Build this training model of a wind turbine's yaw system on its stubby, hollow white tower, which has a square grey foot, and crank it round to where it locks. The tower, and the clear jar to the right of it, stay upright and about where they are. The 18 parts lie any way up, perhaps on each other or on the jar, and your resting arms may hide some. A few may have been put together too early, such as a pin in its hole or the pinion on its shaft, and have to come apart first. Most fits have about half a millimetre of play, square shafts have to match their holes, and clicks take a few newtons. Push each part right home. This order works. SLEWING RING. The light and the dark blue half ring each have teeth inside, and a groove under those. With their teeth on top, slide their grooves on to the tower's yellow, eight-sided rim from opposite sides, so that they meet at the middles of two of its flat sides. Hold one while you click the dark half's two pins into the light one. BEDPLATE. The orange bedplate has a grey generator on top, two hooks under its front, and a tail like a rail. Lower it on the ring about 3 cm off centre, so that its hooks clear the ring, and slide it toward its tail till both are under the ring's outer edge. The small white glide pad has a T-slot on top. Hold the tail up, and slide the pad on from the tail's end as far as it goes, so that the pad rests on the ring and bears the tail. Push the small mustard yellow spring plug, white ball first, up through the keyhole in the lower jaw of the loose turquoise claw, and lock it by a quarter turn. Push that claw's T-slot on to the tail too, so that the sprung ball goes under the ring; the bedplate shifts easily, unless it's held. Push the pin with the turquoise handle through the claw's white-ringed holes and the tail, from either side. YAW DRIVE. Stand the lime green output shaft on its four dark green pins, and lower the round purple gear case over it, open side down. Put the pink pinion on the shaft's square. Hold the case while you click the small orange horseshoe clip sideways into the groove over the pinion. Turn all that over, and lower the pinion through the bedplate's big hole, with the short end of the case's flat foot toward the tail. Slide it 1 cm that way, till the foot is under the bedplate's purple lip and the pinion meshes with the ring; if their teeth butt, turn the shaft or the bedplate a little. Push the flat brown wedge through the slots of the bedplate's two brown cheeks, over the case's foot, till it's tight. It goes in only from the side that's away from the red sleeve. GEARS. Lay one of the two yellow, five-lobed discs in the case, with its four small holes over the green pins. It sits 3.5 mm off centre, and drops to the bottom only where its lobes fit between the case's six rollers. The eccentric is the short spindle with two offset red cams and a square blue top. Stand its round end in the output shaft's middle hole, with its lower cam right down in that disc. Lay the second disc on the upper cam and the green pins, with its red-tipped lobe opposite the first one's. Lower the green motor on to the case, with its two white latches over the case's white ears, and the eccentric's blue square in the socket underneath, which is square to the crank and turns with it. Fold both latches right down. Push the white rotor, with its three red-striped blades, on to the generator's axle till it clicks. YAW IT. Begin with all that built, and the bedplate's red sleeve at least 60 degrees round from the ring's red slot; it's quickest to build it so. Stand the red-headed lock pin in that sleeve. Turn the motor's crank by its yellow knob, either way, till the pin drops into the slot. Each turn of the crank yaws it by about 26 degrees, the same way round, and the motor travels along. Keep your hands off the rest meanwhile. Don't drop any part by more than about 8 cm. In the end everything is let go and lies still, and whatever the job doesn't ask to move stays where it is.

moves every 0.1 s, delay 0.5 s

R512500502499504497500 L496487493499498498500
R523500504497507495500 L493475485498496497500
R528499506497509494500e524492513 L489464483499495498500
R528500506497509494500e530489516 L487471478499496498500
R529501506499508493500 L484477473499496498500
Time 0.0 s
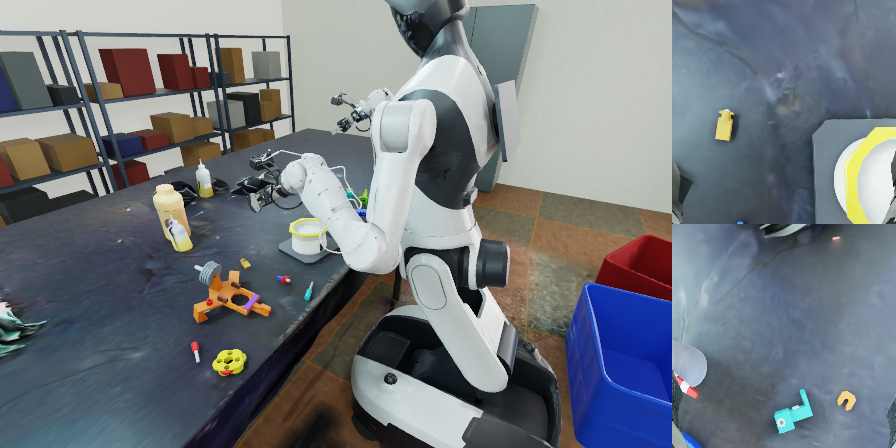C528 R494591646423560521528502596121e591601595 L439614510439559553564499576120e517601413

R529502504498508494500 L483481469498495498500
R518501503499505496500e529484514 L489487481499497499500e489486487
R519501504499506496500e527483513 L488490480499497499500e490483484
R524502504498508495500 L486492472497496498500
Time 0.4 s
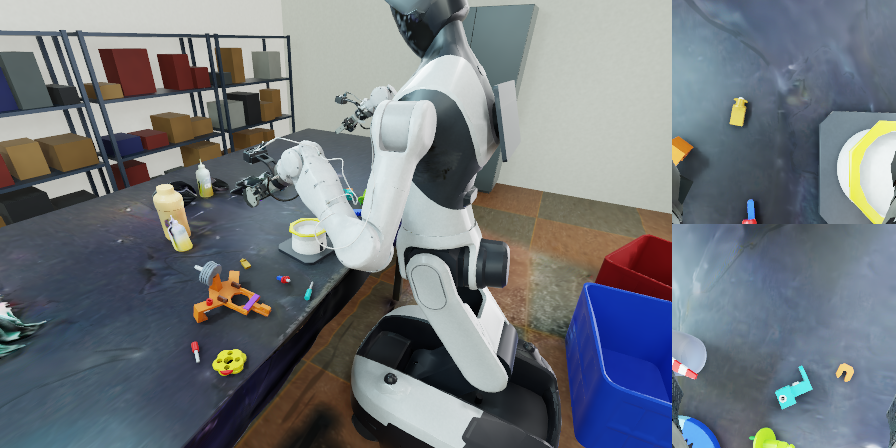C528 R502590648429565526538504592121e596600598 L437606504440564548561497580120e513599412

R528501505498509494500 L482490465497494497500
R518500503499505496500e526478512 L489493478499496498500
R519501503500505495500e525478510 L488494478499496499500e496481483
R525502504499508494500 L487496472498496497500e495476478
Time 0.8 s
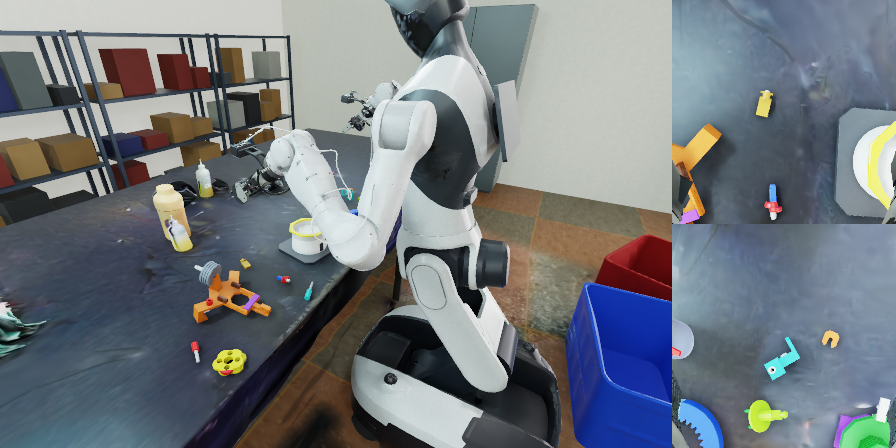C528 R511591650436571531547504588121e607594603 L432600495440566544557496582120e510595409

R528501504499509494500 L481494463497495497500
R517500503499505497500 L489496477498497498500
R518501503499506496500e520477505 L489497478498496499500e499483487
R524501504499509495500e523473505 L487497472498496498500e499478483
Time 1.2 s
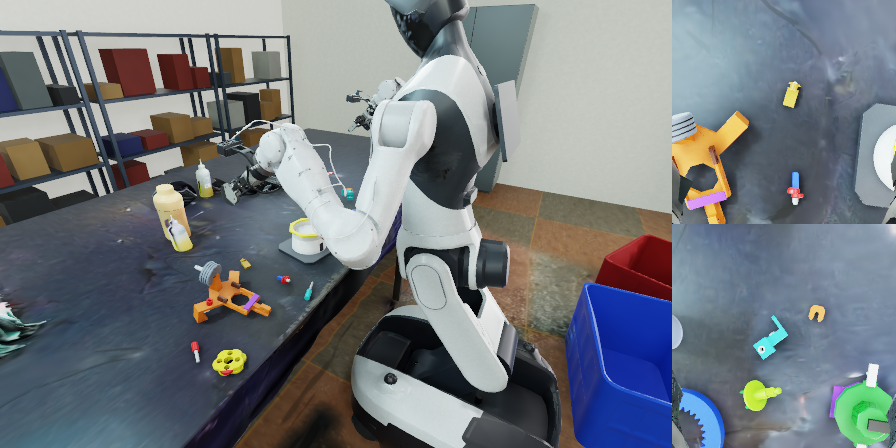C528 R520590651444575535557504582121e616588607 L427597485440569540552496585120e508590405

R530500507500509494500 L482496463497494497500
R518501503500505496500 L488498477498496498500
R506501500e512482502 L489498478499497498500
Re511480503 L487499472498496498500e500482488
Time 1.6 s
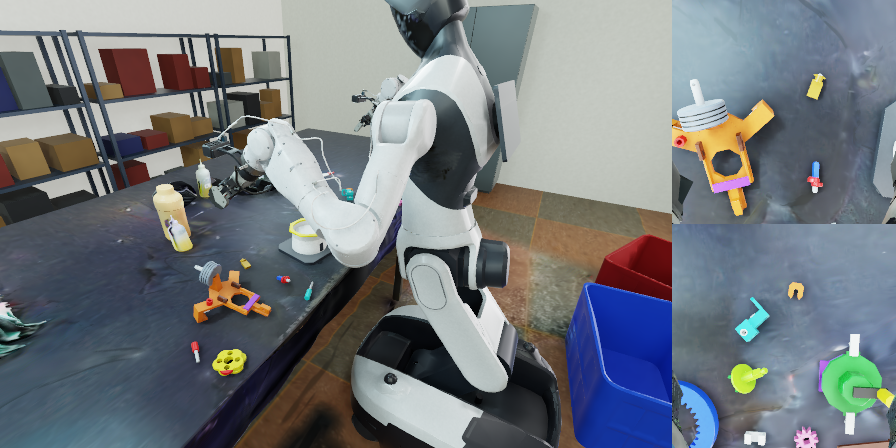C528 R528591653452579539565502576121e624581609 L422595475441572535548497588120e506584399

R502501501 L482498464498494498500e500477486
R502501500 L489499476498496498500
Re507486501 L489500477498496498500
Re509480502 L487500472498496497500
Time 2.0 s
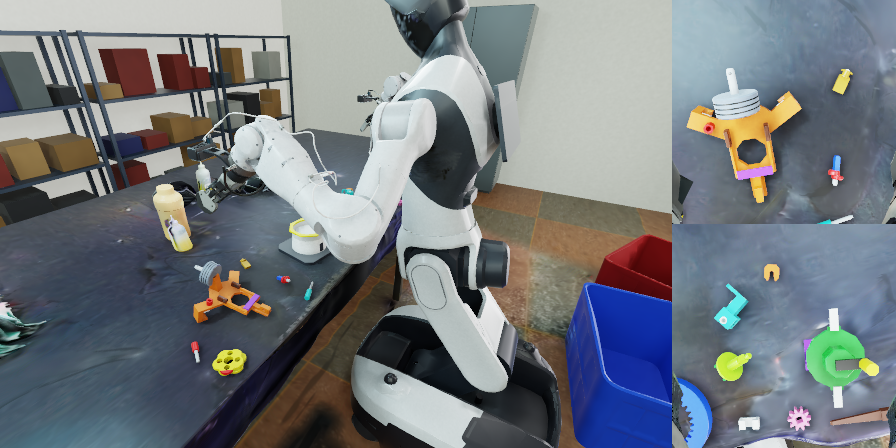C528 R536591654460581542572499569121e630573610 L417594464441575530543498590120e506578394

R502501501 L485500468498495497500e499483492
L489499478499496499500e500482491
L491501480498497499500
Re507481502 L493504482498497498500
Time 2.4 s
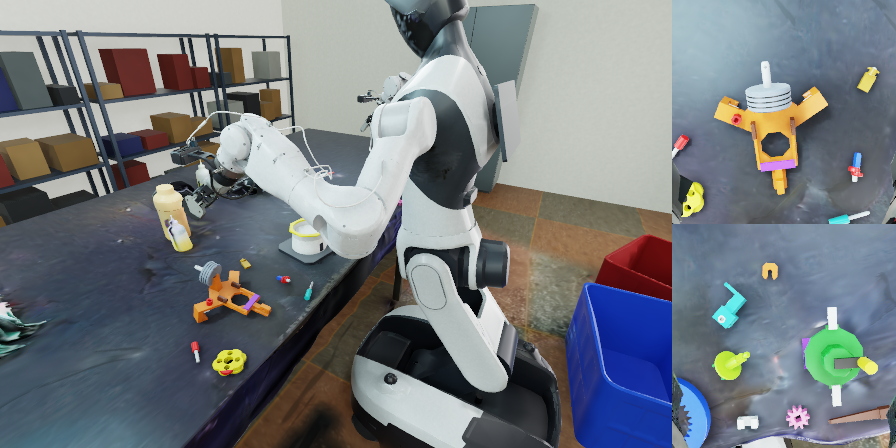C528 R536591654460581543572499569121e632569611 L412593454442578525537498593120e506572391

Re507479502 L492503483499497499500
L494502487499498499500
L495501489e500489496
L496501491e500487495
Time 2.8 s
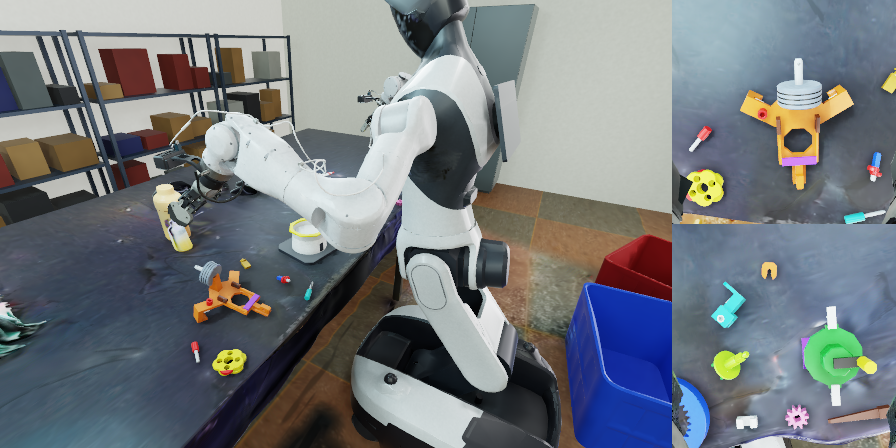C528 R537591654461581543572498569121e634565611 L407593444443580520533499595120e505567389

L496501491499499499500
Re503488501 L497502492
Re503489501 L497501493499498499500
L497501493
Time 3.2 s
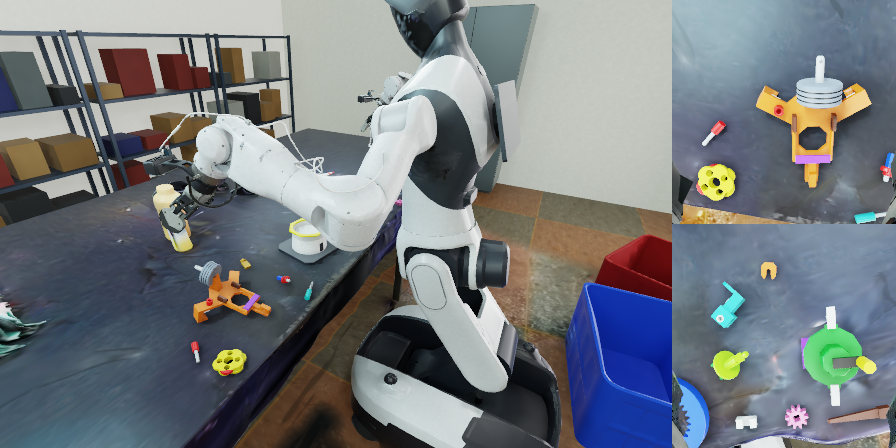C528 R537591654461581543572498569121e636561612 L405594438444581517530500596120e505566388

L498500496
L499500498
hold
hold
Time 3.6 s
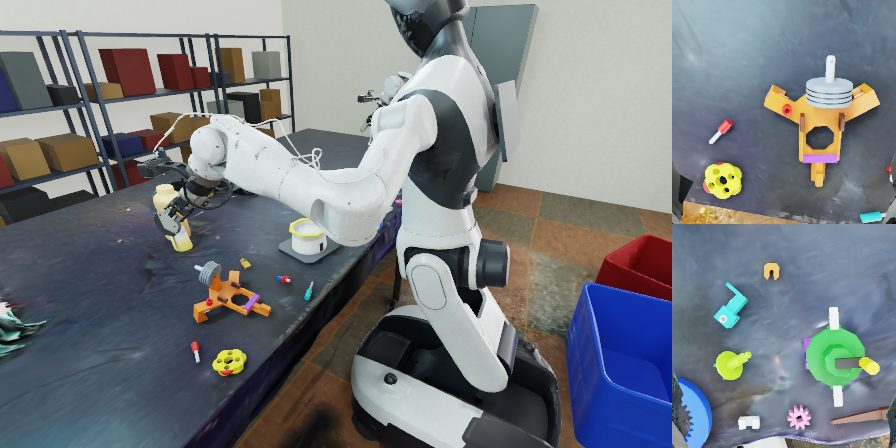C528 R536591654461581543572499569121e636560612 L403595435445582516528500596120e505562387

R492499488499497500500 L507499513499503500500
R484499475499494499500 L515498526499506499500
R481498470500492498500 L520498534499509498500
R488498482500494498500 L512498521499506499500
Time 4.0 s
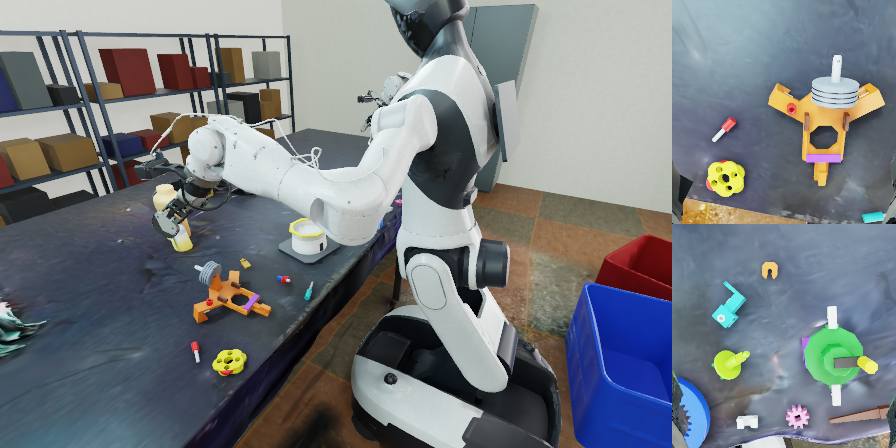C528 R537591654461581543572498569121e636558612 L403595434445582515527501596120e505562387

R489498483500495498500 L511498520499505500500
R485499476500494499500 L516498527499506499500
R483500470500492498500 L520497534499508499500e494483498
R489501481500494498500 L512498521499506500500e496485498
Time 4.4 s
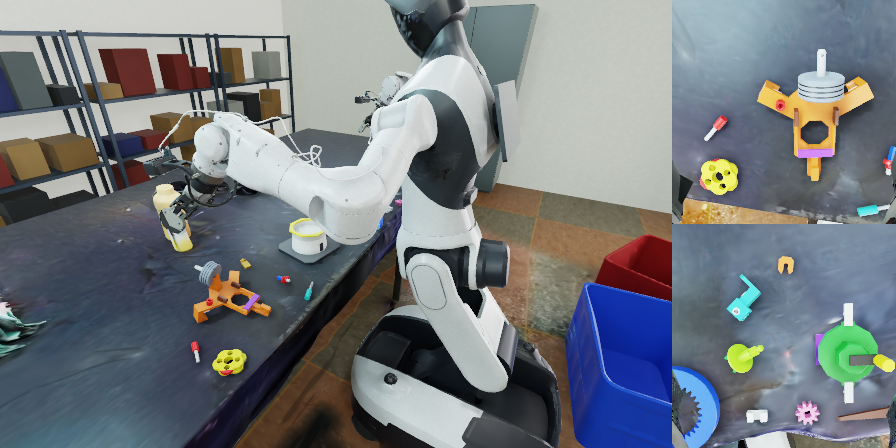C528 R532591648459582539568499573121e636553613 L407595440447583517532501595120e504561387

R489500482501494498500 L512499519499506499500
R484500475500493499500 L516499526500507499500
R481500469499492498500 L519498533499508499500
R489501481500495498500 L512499521499505499500
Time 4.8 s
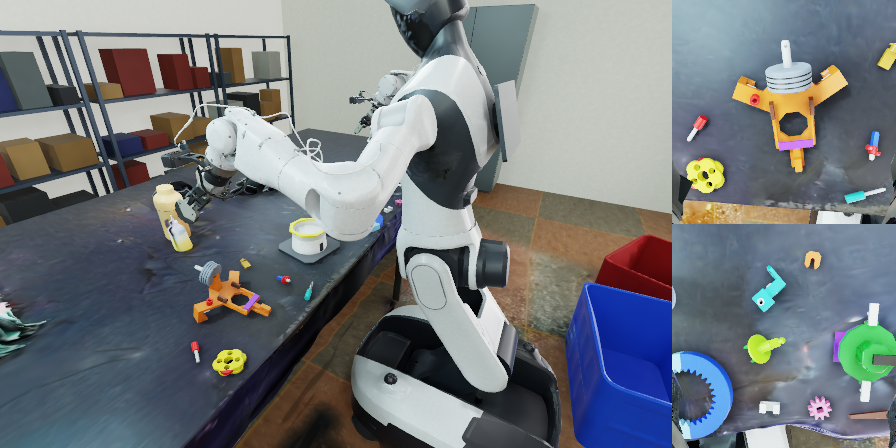C528 R526590638457583535562499579121e633540615 L412594450449584521540501592120e503559387

R489500481500495499500 L512498520499505500500
R484499474499493500500 L516498527500507500500
R480499469500491499500 L520497533499509500500
R488501480500495499500 L512498520499505500500
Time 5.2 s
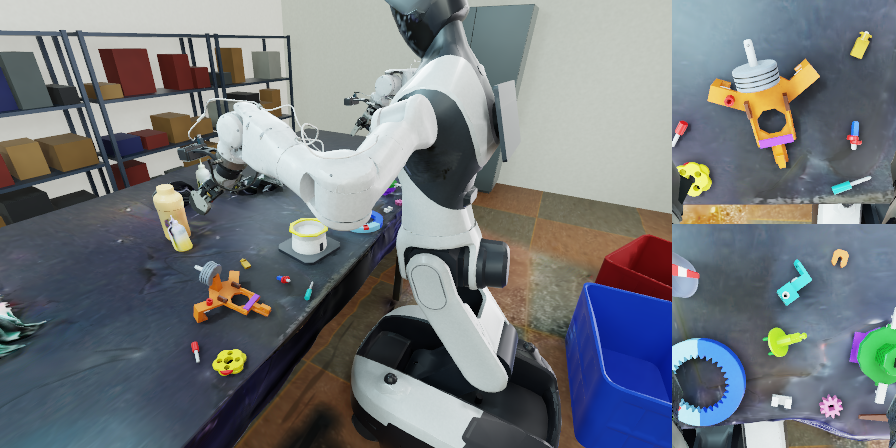C528 R521590629455584531554499584121e628531616 L418593460453585525548501587120e501553387

R488501480500495499500 L512499519499505500500
R484500474500493499500 L516499526500507499500
R481499469500491499500 L519498531499509500500
R488500480500494500500 L511500518498505500500
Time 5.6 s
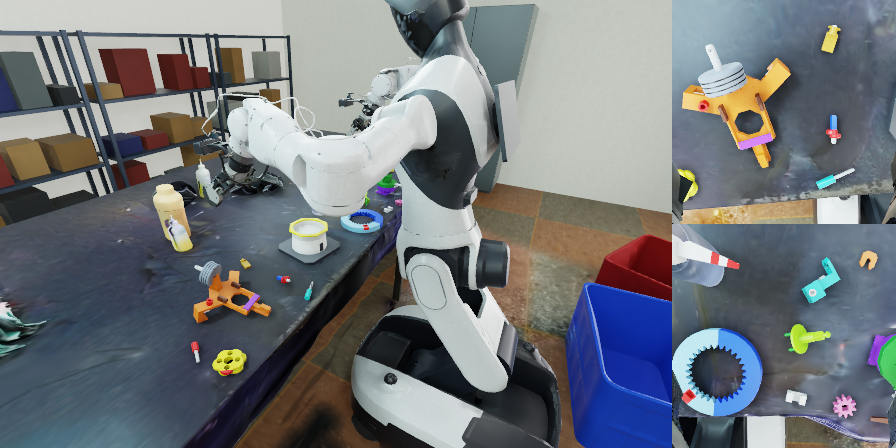C528 R516589621454584527548499587121e623525616 L423593469455585528555501584120e498548387

R488500480500495500500e484486497 L513501518498505500500
R484500474499493500500e478483496 L516499526500507500500
R482499472500492499500 L518498529499508500500
R488499482500495499500 L512500519499505500500
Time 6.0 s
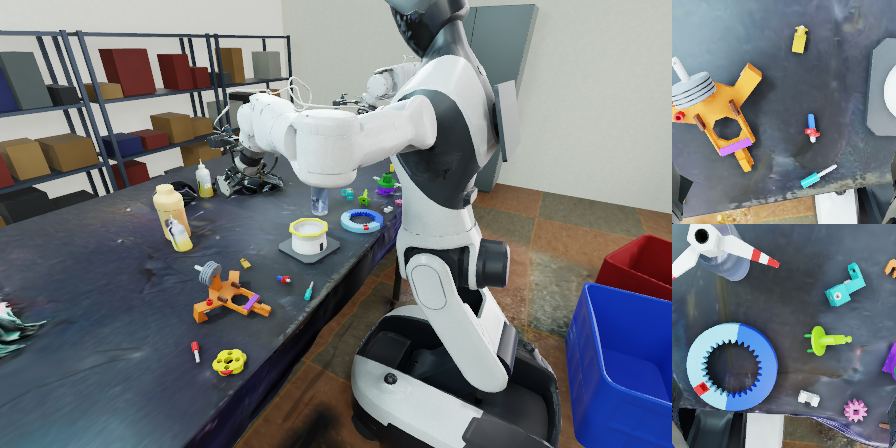C528 R509589610452585522539498592121e615520616 L429591481459585533563500578120e494535390

R489500484500496500500 L510500516499505500500
R490500484500496500500 L511500516500504500500
R491500485500496500500 L510499516500504500500
R492500488500496500500 L508500512500503500500
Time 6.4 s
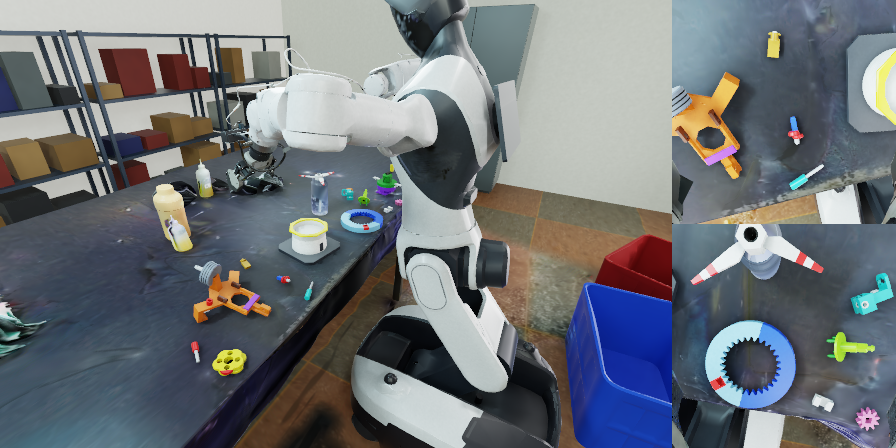C528 R504589600451585517531499595121e608515615 L435591490462585535569501572120e490524396

R493500490 L506500510500503500500
R494500492500498500500 L506500508
R495500493 L505500507500502500500
R496500493499498501500 L504500507
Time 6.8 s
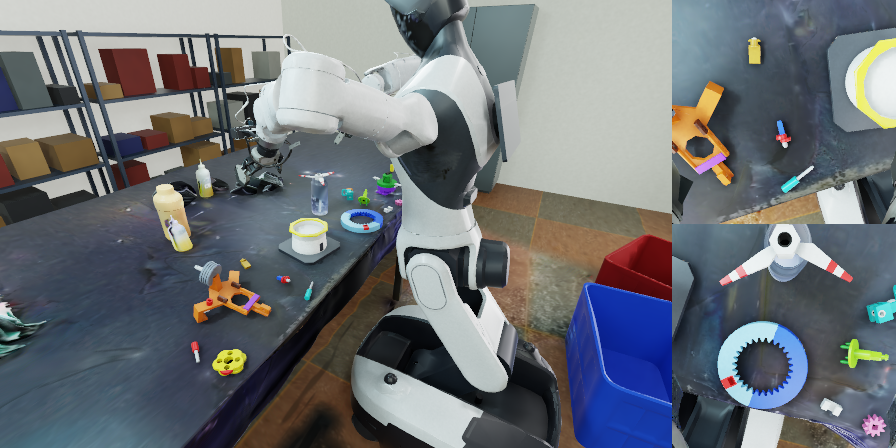C528 R500588594450585514525499597121e601512615 L439590497464586537574501568120e487518400

R496500493 L505500507500502500500
R496500494500498500500e494492495 L505500507
R497500496e495491494 L503500505500502500500
R498499500 L501500502
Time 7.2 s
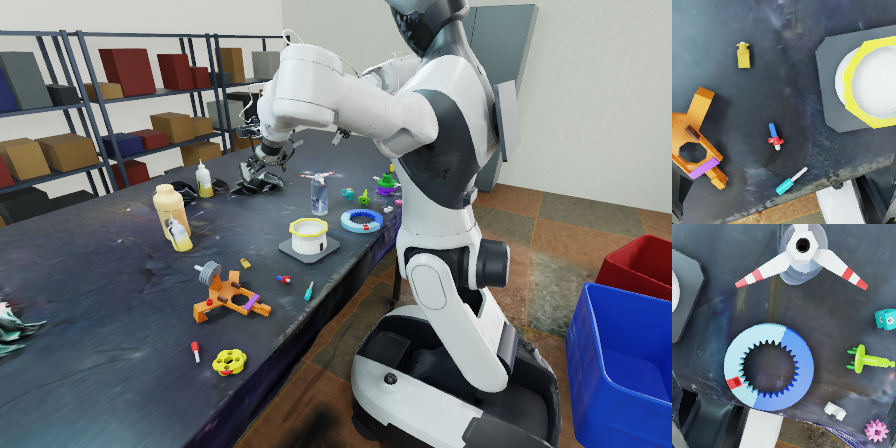C528 R497588590450585513522498598121e598511614 L441590501466586538576501565120e486515403

hold
hold
hold
R506487496500500500460 L510508507500500500460
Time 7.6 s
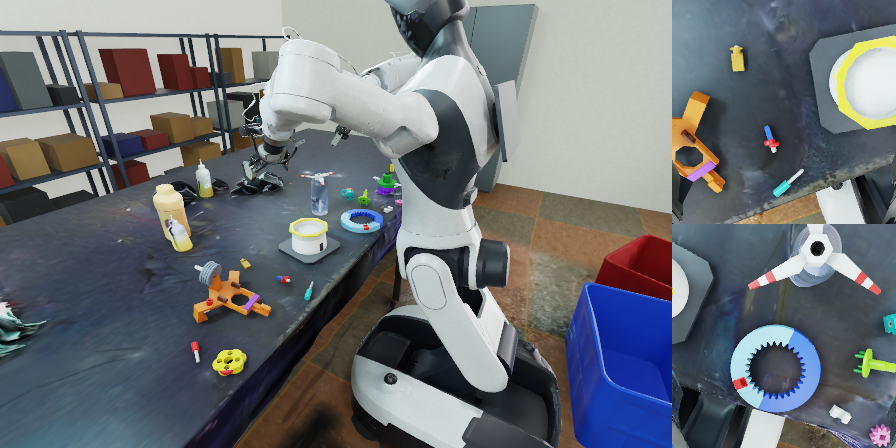C528 R496588587449585511519499598121e597510613 L443590503466586539577501564120e485514405

R512474492500500500460 L521517514500500500460
R514466491500500501460 L530522517499501499460
R508477494500500501471 L520515511499501499472
R510485508500504501483 L520514511500501499484
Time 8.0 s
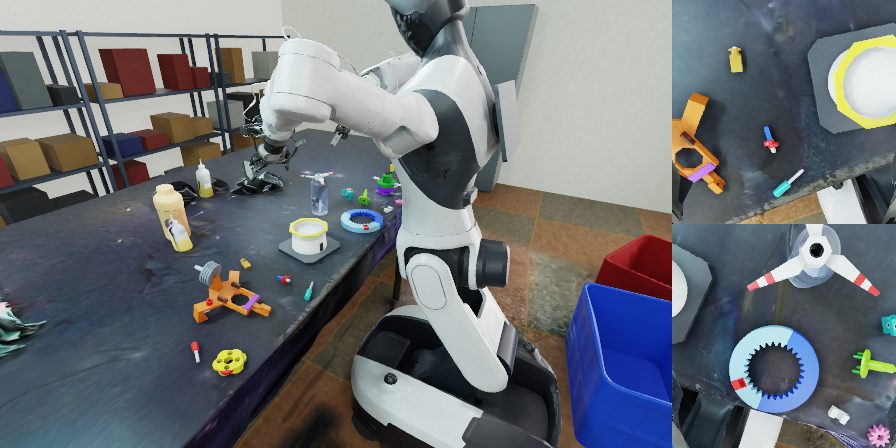C528 R496588588449585511519499598121e597509612 L443590504467586540578501563120e485514406

R516489520500507500493 L523517514500500500493
R519487526501509501500 L530521517
R512491516501506501500 L521514511
R512495517500506501500e518499497 L521514511
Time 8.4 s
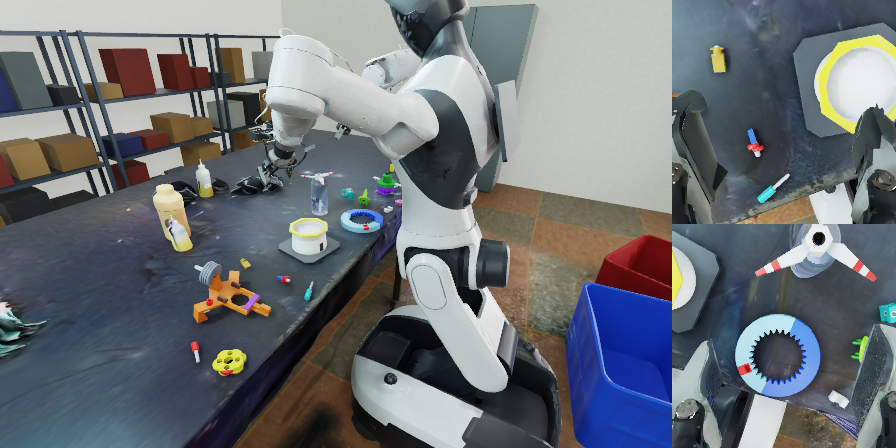C528 R500580585449585511519499598074e602506611 L450596508466586539577501563074e482513411

R516497525500508500500e522502497 L524516515
R519496531500510501500 L531520517
R512497520499506501500 L521514510
R514498518499506501500 L521514511e493501524
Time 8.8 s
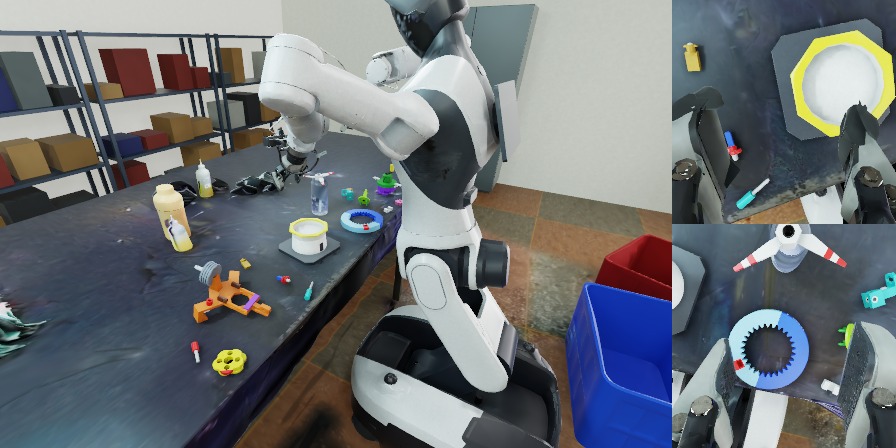C528 R505575592450585516528498596062e610507611 L458602514466586539577501564063e477513418

R518499525499509501500 L524516514e491503532
R521499529498511501500e524510497 L530519517
R514499518499507501500e515503495 L521513510
R515500518498507501500 L521513511
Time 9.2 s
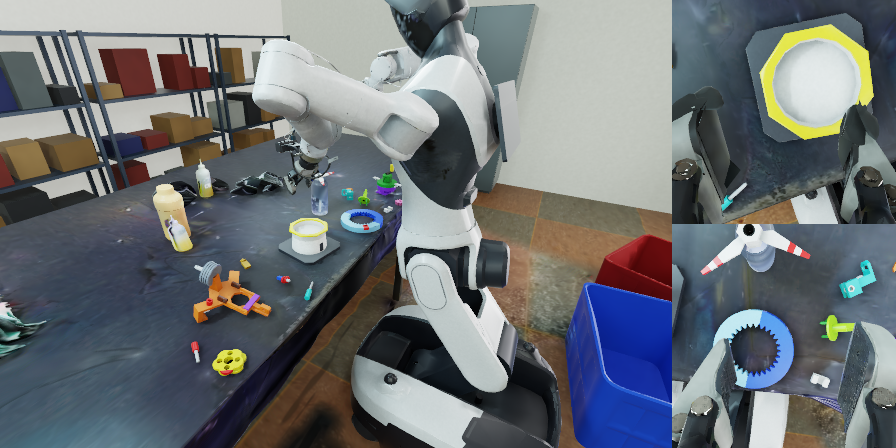C528 R510574600451585521537498593062e616508610 L465607519466585539577502564063e473514426

R520503522497509501500 L524516514500499499500e494510535
R524504526497511502500 L531520517500498499500e495514544
R515501516498507502500 L519512511
R516504513497507502500e515510496 L520513511499499499500
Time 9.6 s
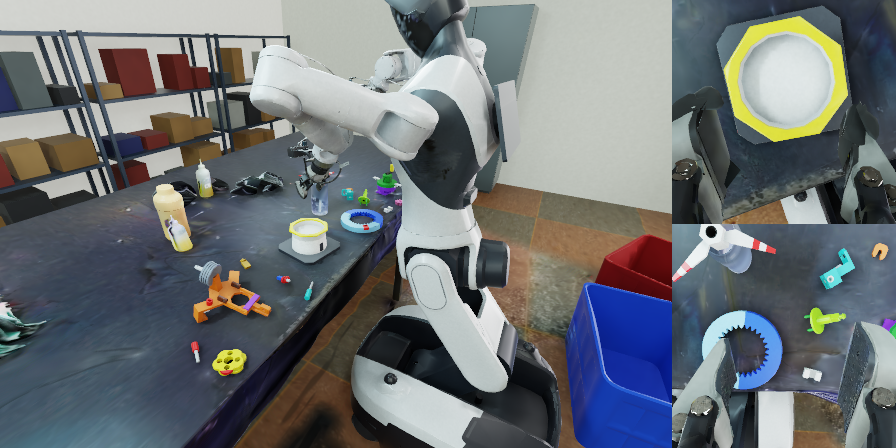C528 R517574610453585525547500588062e624512610 L474613524466585539577502564063e469517437

R522508517496510501500e519513494 L522516515499497499500e504505542
R526510521495512502500 L528519518500497500500e507509550
R515505513496507502500 L518512512
R514508508495506502500 L519513511499499499500
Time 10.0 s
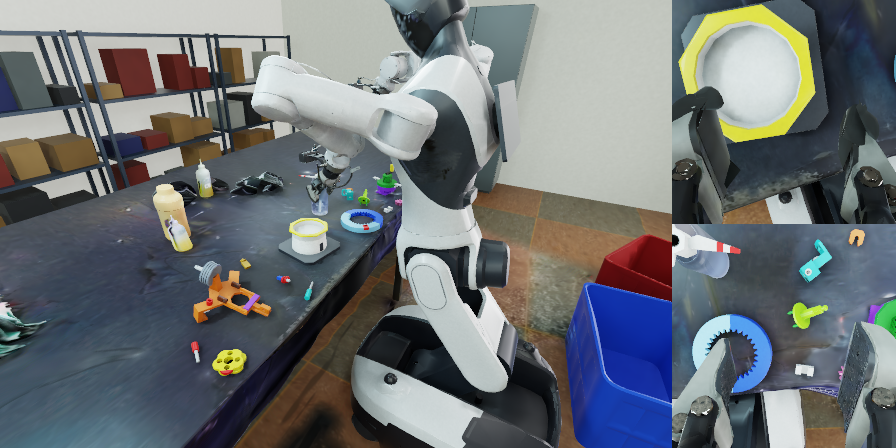C528 R525574619455585528558503581062e632519610 L484619530466586539576501565063e467522451

R519513509494508502500e516499488 L522516515499497499500e510512536
R523517511493510502500e518494484 L528520518500496499500e516512545
R516510509496507501500 L517512512
R513513503495506501500 L516514511500498500500
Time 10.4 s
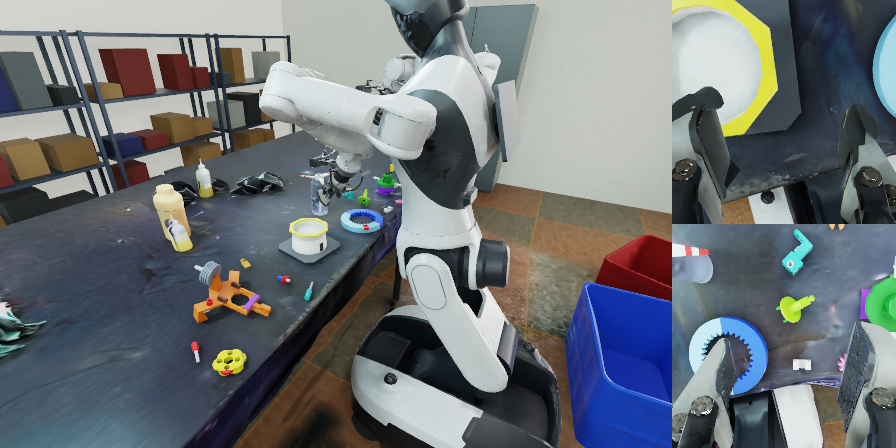C528 R533578626458586530568508573062e639524607 L492625535464586537573501568063e469526466

R513520499492507502500 L520518514499496500500e521506536
R517525498491508502500 L528521518499496499500e529505543
R511516499494505501500e505492492 L515512513
R507517493494504500500e501493496 L512514513500498501500
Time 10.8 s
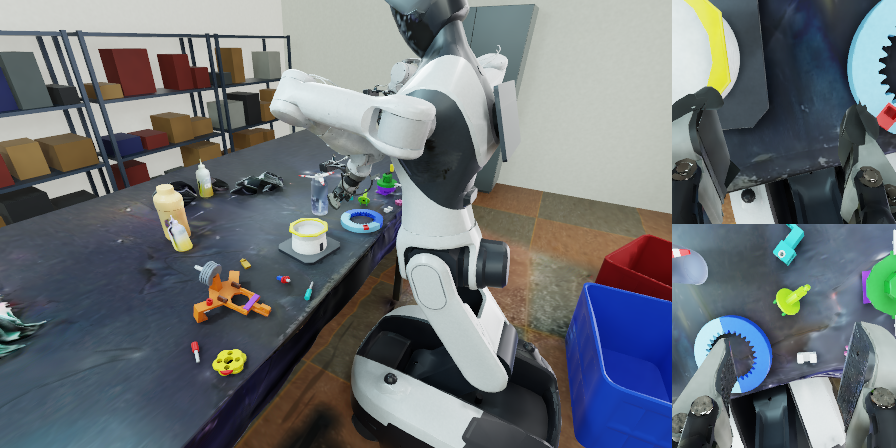C528 R540583630459587527575516564062e645524603 L501631541464587535570501572063e473530480

R505525488491504500500 L516521514500496500500e527505530
R506531483489504501500 L523525518500496499500e535505535
R503520488493503501500 L512514512
R499518484493501500500 L505517512500498501500
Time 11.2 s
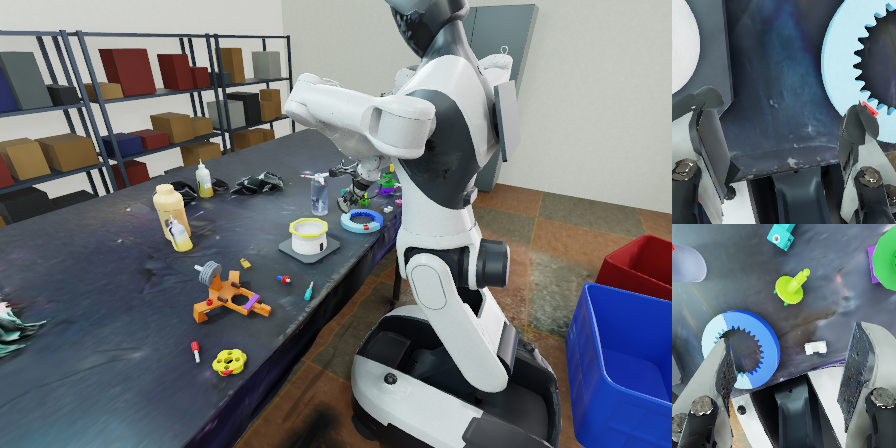C528 R545590630458588522580524555062e648524600 L509637546463587532566501575063e481534493

R494522477491500500500 L504526514500496500500e523513518
R494527471489500500500 L507532516500496500500e528517520
R496518481493500500500e494501506 L503519511
R495515480495499500500e493502507 L500508503
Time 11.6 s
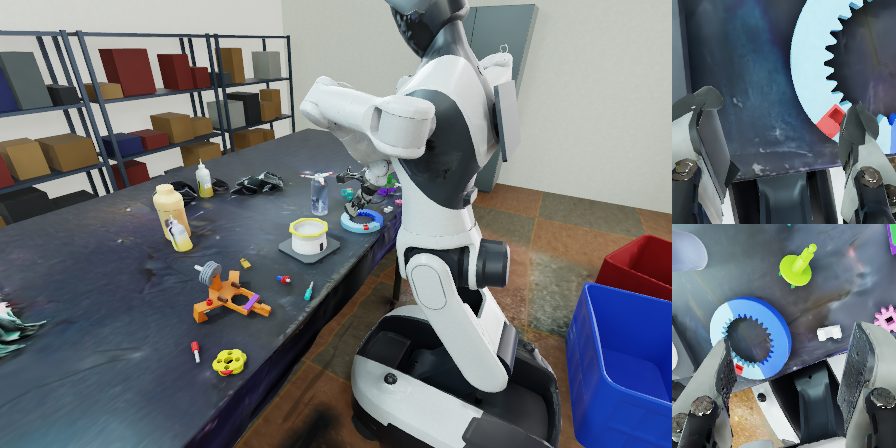C528 R547599626458590514583531547062e649524600 L516645552462587530563500578063e490537503

R492518474494498499500
R490522466491497499500
R489520466492496499500 Le504496503
R489518466493495499500 Le505495503
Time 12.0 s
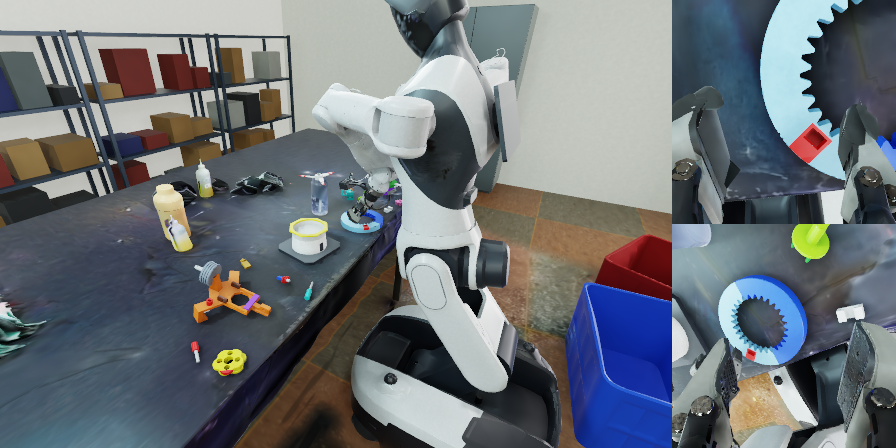C528 R545606618458591504583537542062e647528603 L518654557461587529560500580063e497541508

R488516464493494499500
R492510477496496499500
R492509477497495499500
R491512472497494498500
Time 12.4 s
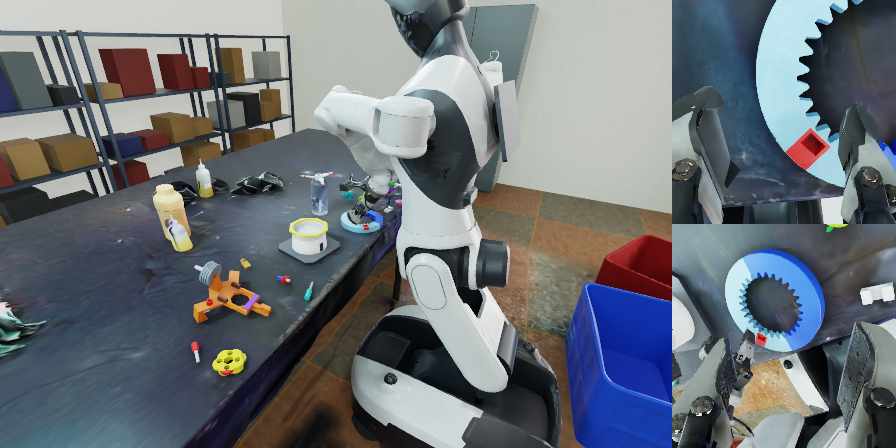C528 R542613608459591495582540541062e644532606 L518655557460587528559501581062e499542509

R490513464495492497500
R492513463496490496500
R492513463498489496500
R493513463498489496500
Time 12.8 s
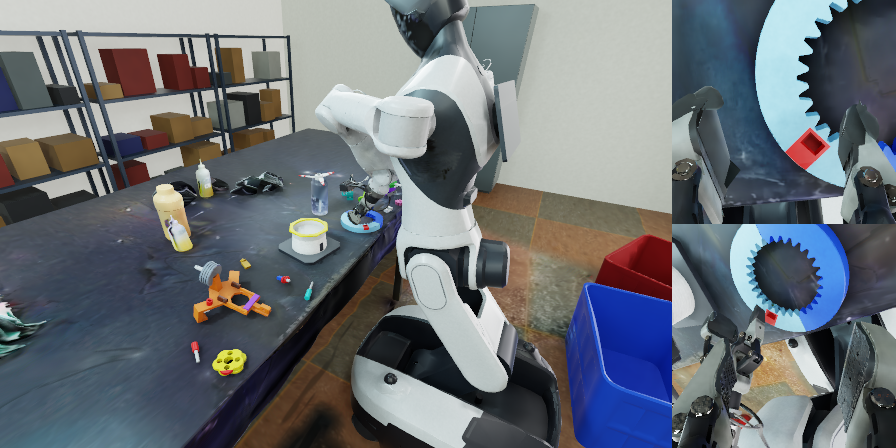C528 R539619597461591486580541543062e640540611 L518655558460587529559501580062e500542510

R497514467501487494500
R501515475506485491500
R506517488511484489500e442458520
R513520499516481486500e436449517
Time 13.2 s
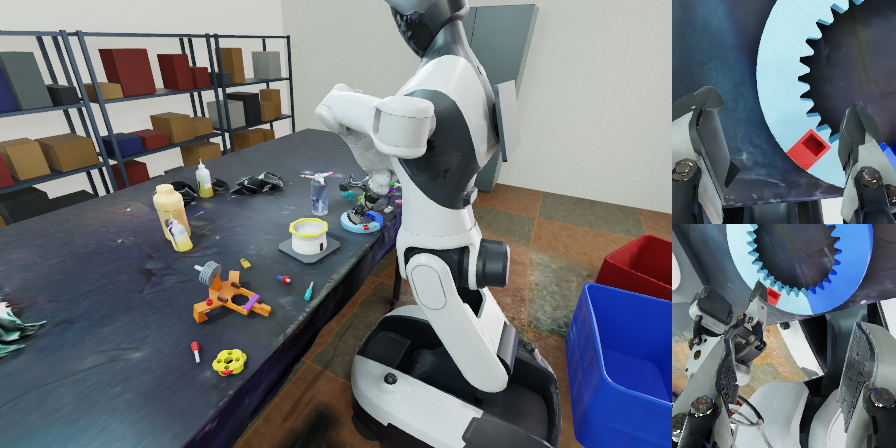C528 R536624585468592479577538550062e633552615 L518655557460587529559501581063e500541510

R518522521521482485500e439443512
R521522540524484484500e445442506
R512525547520489488500e454457501
R499524538512494494500
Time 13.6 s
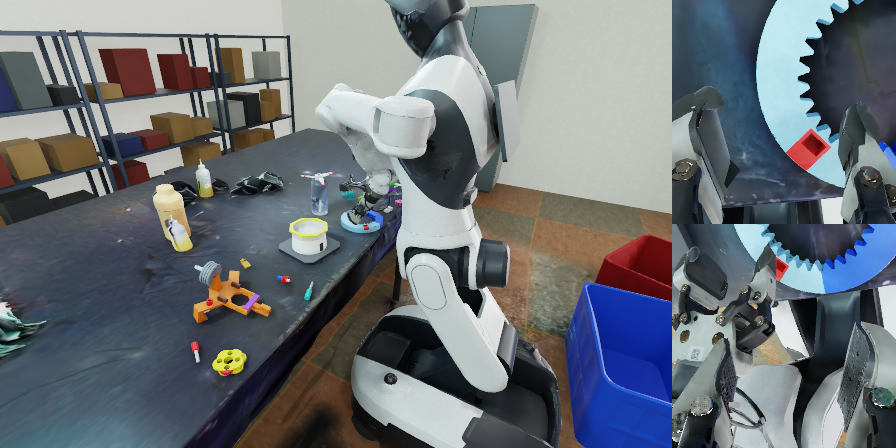C528 R535629572476593473572536560062e622554619 L518655557460587529559501581062e500541510

R495522523506497497500
R496522512503499498500
R496520505e479499498
R497518502e479496497
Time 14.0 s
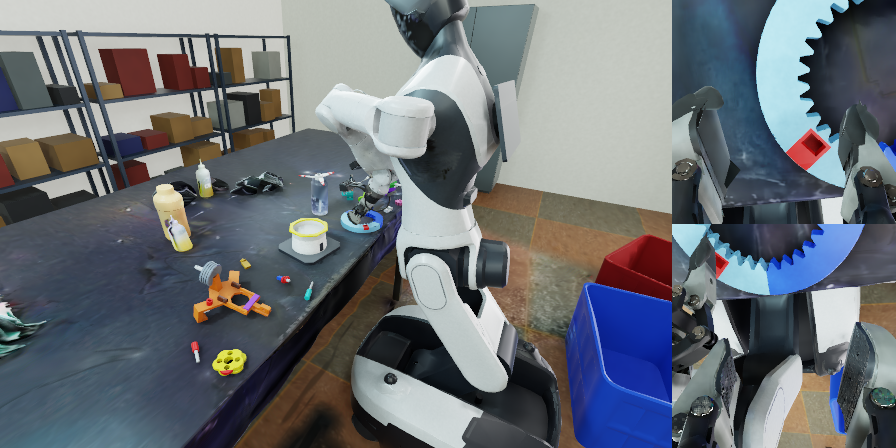C528 R540637577496599490562510578062e604541623 L518655557460587529559501581062e500541510

R497513504
R497510503
R499509501
R499509500e486495497
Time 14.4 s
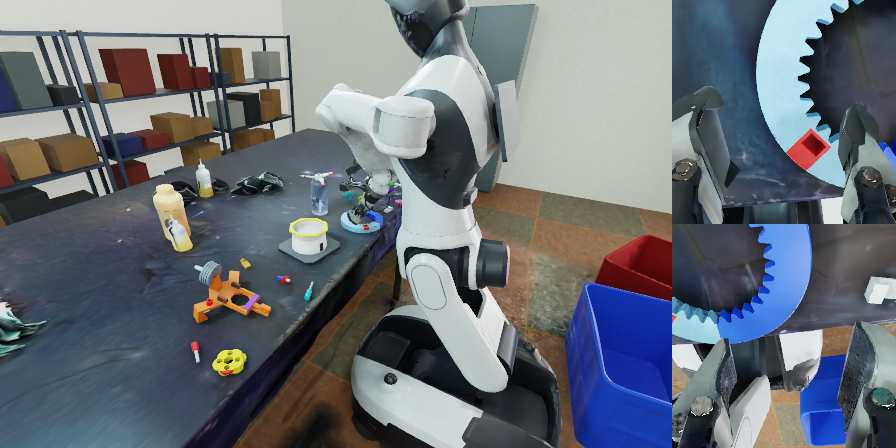C528 R538646586500600498560502580062e594538622 L518655557460587529559501581062e500541510

R498508500e484493496
R498507503
R498507502
R500505500
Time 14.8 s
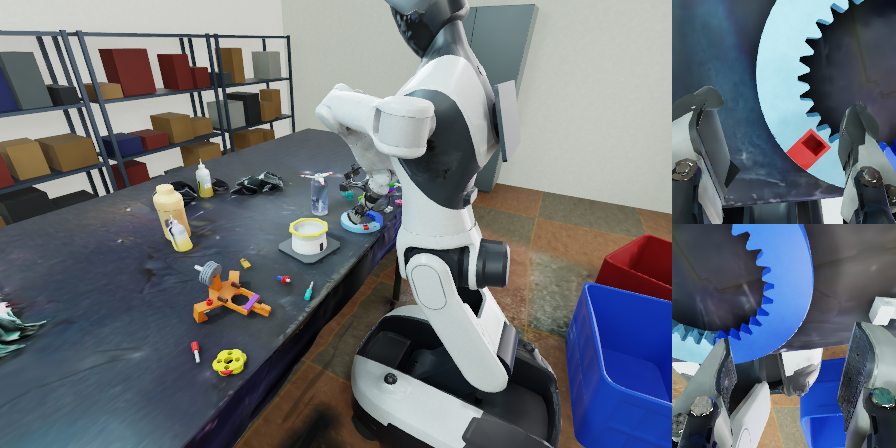C528 R537651587500600499559501580062e589537621 L518655557460587529559501581062e500541510

R500502499e494497498
Re495496498
hold
hold
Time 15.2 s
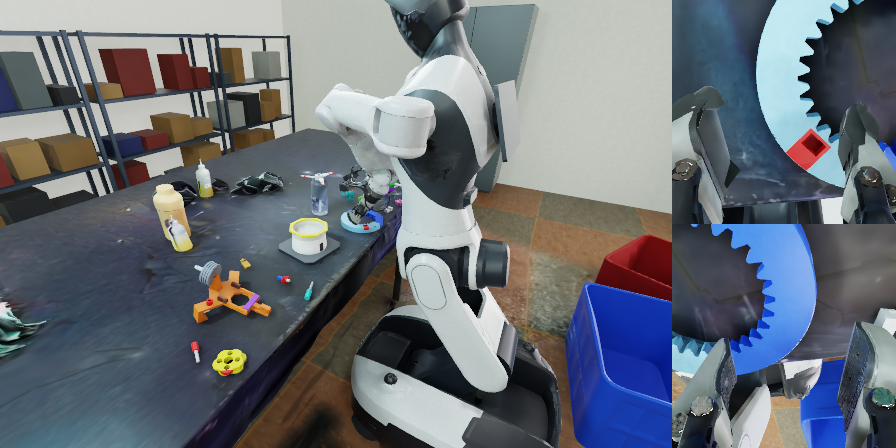C528 R536654588500600499559501580062e585536620 L518655557460587529559501581062e500541510

hold
R500506500 L498505502
R500512500501499500500 L495510504500499500500
R501516499 L494514504
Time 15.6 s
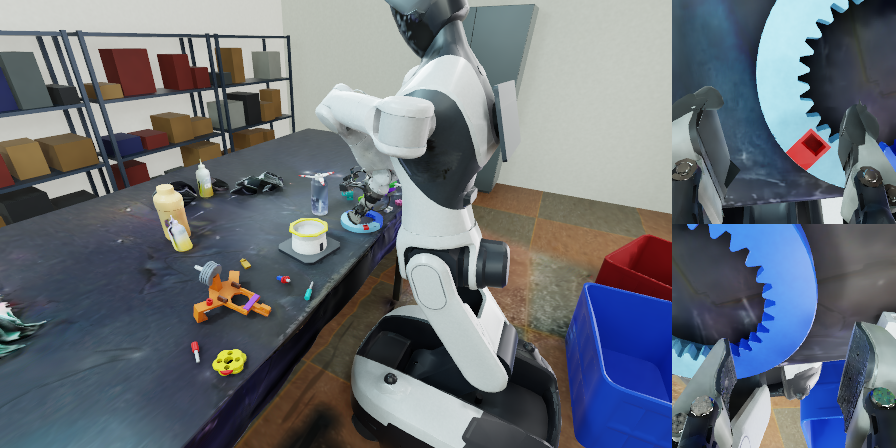C528 R536655588500600498559501580062e583536620 L518655557460587529559501581062e500541510

R501516499 L495513504
R501514499e487503496 L495512503
R500511499e487500496 L496510503
R501509500 L497508502
R501508500 L498507502
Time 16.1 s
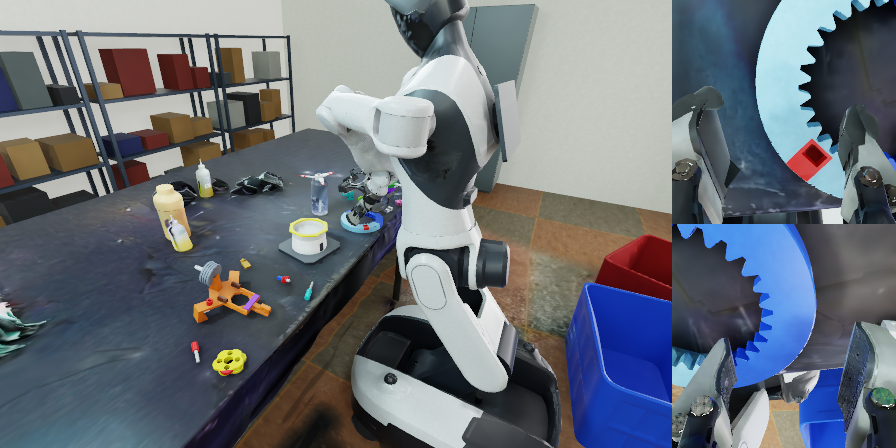C528 R536658588500600499559500581062e581537620 L517658559460587528559501581062e500543510

R502507499 L498505502
R501506499 L499505501
R500506500e492500497 L499505502
R501505499e492498497 L499505501
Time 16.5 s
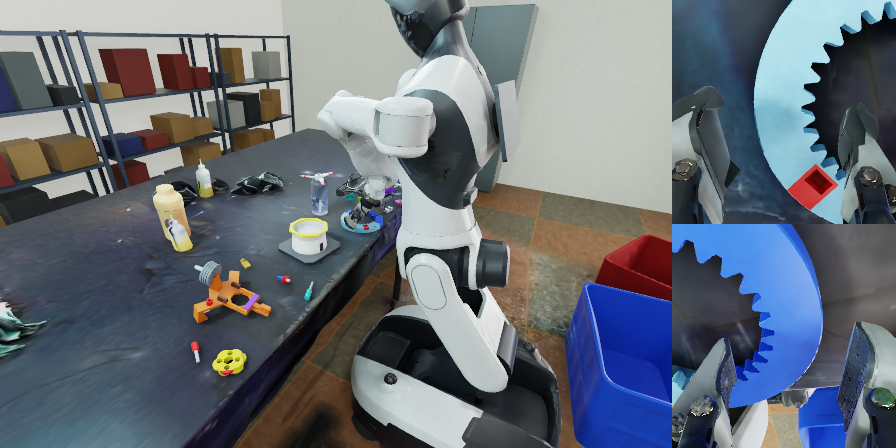C528 R535662588500600499559501581062e578539619 L515662560460587528559501581062e501546510

R501504501 L499503501
R500502500500500500460 L500502500500500500460
R500501500500500500460 L500501500500500500460
R501500499500500500460 L501501500500500500460
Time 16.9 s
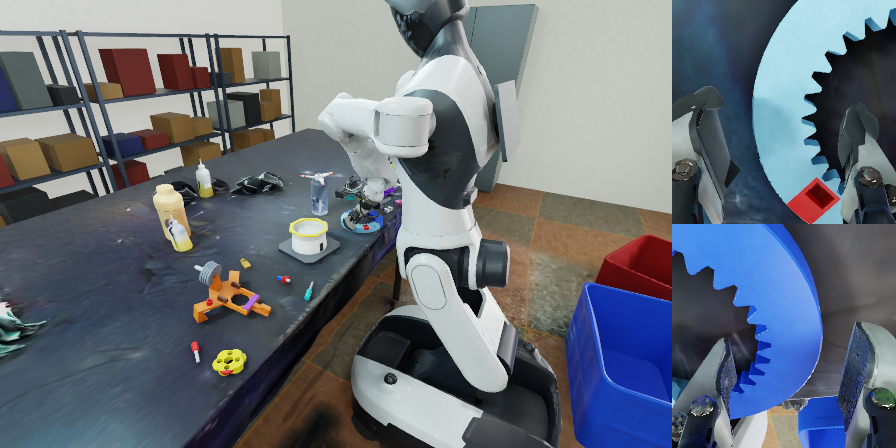C528 R535665588500600499559501581062e576540618 L514664561460587528558501581062e501547510

R501500499500500500465 L501500500500500500463
R501500499500500500465 L501500500500500500463
R501500499500500499465 L500500500500500499463
hold
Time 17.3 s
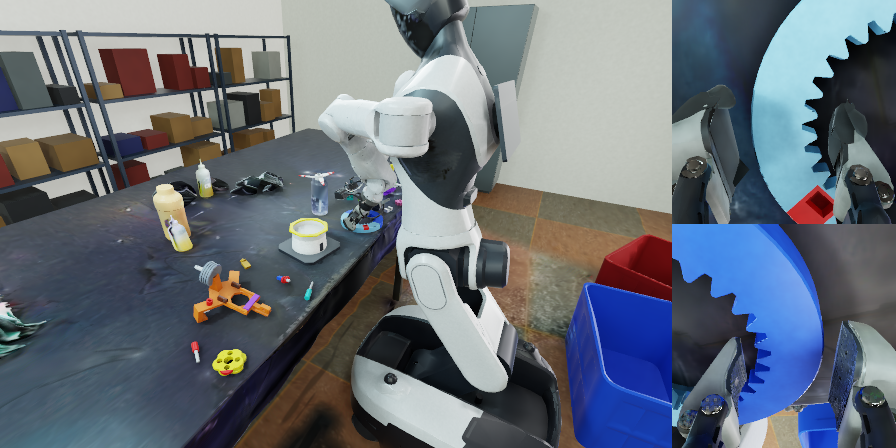C528 R535666588500600500559500581043e574540618 L514665561460587528558501581044e502548510

hold
hold
hold
R501499500 L500499499
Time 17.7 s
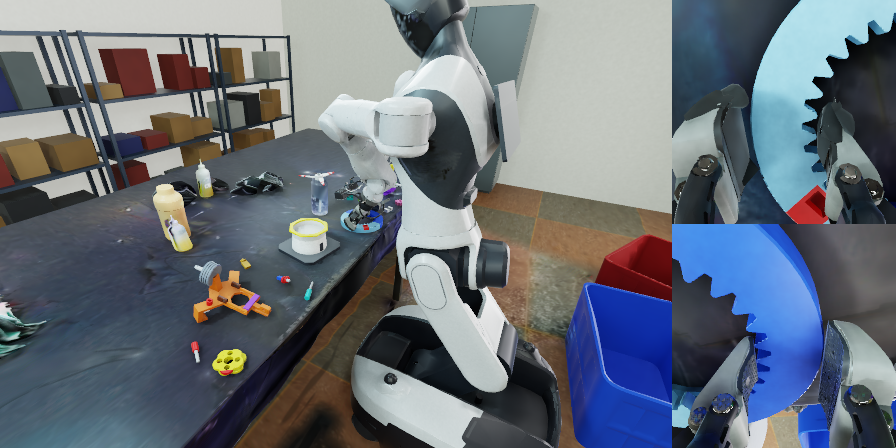C528 R535666588500600500559500581037e574540618 L514665561460587528558501581038e502548510

R502498501 L499498499
R502499502 L498499498500500501490
R501500503 L496499498
R502500504501501500490 L495500498499500501490
R502500505 L495500497
R502501506502501499490e495496498 L494500497
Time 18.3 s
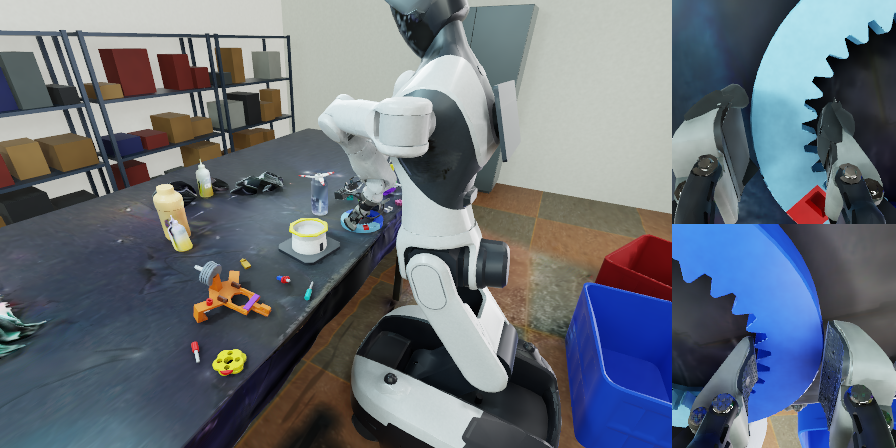C528 R536666588501600500559500581037e574540618 L514665561460587528558500581038e501548510

R502501506e494495497 L493500496499499502490
R501500505 L494500497
R501500504 L495500499
R500500502 L496500499
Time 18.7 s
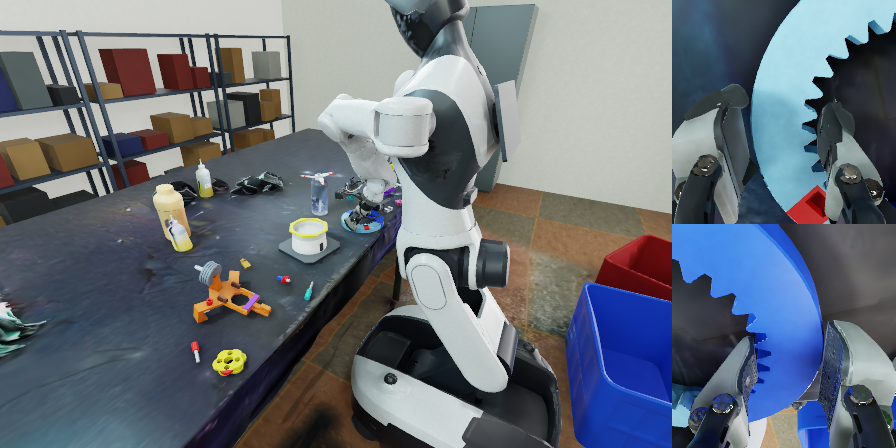C528 R536666588501600499559500581037e574539618 L514665561461588528559500581038e501548510

R500500502 L496500499
R500500502 L496500499
L496500499
L497500499
